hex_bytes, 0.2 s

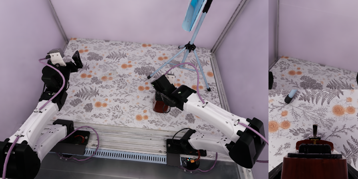R 174 680 408, 10 76 64, 99 -4 -10, 55. L -312 547 533, -3 -3 100, 98 -19 3, 93. Camera 840, 2 85 53, 100 -2 0

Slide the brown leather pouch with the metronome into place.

7D16A37D98308027CDD8C800800800800800800000
